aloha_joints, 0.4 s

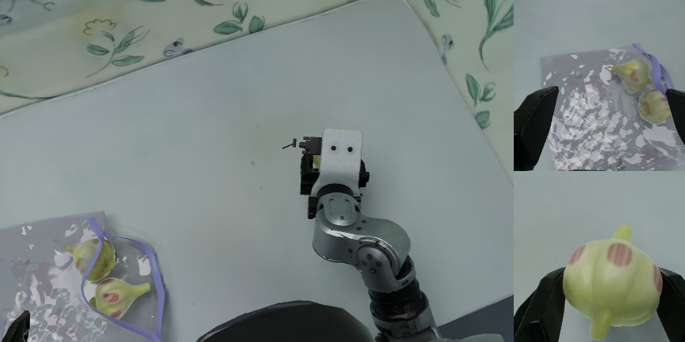R joints -21 -1 -2 -33 44 65 -61, 300 -175 76, 72 -35 -60, -43 -90 1, 55. L joints -3 48 54 -41 2 85 -83, 217 290 176, 74 -28 -60, -32 -95 5, 82. Camera 109 9 713, 30 -11 -95, -33 -94 0
[-0.059, 0.838, 0.951, -0.716, 0.030, 1.488, -1.447, 1.00, -0.369, -0.012, -0.026, -0.577, 0.771, 1.131, -1.059, 0.67]

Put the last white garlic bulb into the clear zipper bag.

[-0.059, 0.838, 0.951, -0.716, 0.030, 1.488, -1.447, 1.00, -0.340, -0.020, 0.023, -0.733, 0.763, 1.154, -1.108, 0.60]
